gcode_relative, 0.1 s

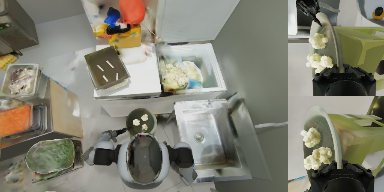R 210 -55 -391, 69 46 -56, -46 -31 -83, 14. L 266 145 -393, 39 -78 -48, -22 43 -88, 15. Camera 11 7 1212, 37 -1 -93, 1 -100 1

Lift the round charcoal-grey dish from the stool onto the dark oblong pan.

T1 G91 G1 X-0.3 Y-0.2 Z1.4 A0.0 B0.0 C0.0 S0.0
T2 G91 G1 X-0.5 Y-0.4 Z1.2 A0.0 B0.0 C0.0 S0.0
